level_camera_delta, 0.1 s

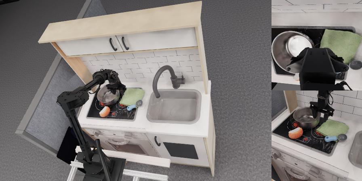R -377 843 674, -10 99 5, 97 10 -23, 37. Camera 896, -26 76 60, 95 32 0

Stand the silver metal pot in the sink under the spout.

R497506499499498500499
